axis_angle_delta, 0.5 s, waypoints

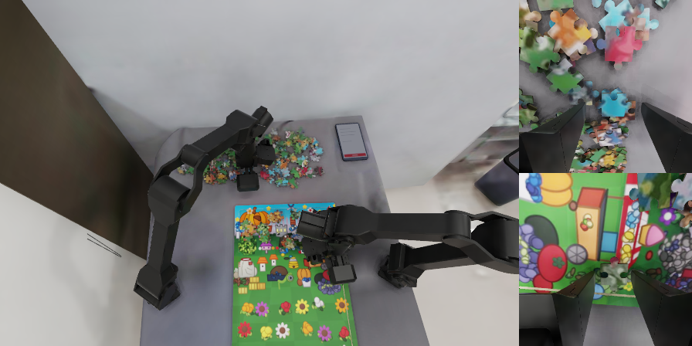R 66 -148 15, -1 -2 -100, 100 5 -1, 36. L 330 68 23, -2 3 -100, -100 -1 2, 55. Camera -97 47 847, 46 -2 -89, -8 -100 -2

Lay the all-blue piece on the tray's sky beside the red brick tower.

right position: -4.2 1.2 6.7; rotation: 0.46 -0.12 0.88 9.7
left position: 0.1 0.1 -0.8; rotation: 0.08 0.77 0.63 0.5; gripper: 4.6
